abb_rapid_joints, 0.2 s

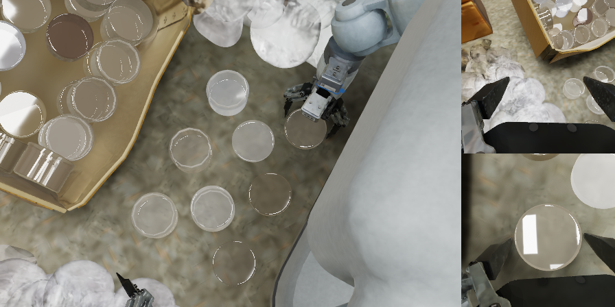R joints -87 50 2 94 -30 -6 -45, 133 -161 9, -1 42 -91, 100 1 0, 101. L joints 123 -68 -68 -134 -20 26 33, 286 324 347, 74 -24 -63, -35 -93 -6, 101. Camera 130 189 1067, 11 -20 -97, -87 -49 0
T_ROB_R: MoveAbsJ [-86.8,50.4,2.4,94.4,-29.9,-6.5,-45.5], vmax, fine, tool0;
T_ROB_R: g_MoveTo 101.4;
T_ROB_L: MoveAbsJ [123.1,-68.2,-68.1,-133.5,-19.8,25.6,32.5], vmax, fine, tool0;
T_ROB_L: g_MoveTo 101.4;

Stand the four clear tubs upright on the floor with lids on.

T_ROB_R: MoveAbsJ [-86.5,50.7,2.2,93.8,-30.0,-6.3,-45.3], vmax, fine, tool0;
T_ROB_R: g_MoveTo 98.4;
T_ROB_L: MoveAbsJ [126.1,-64.9,-63.1,-132.0,-15.2,22.3,31.7], vmax, fine, tool0;
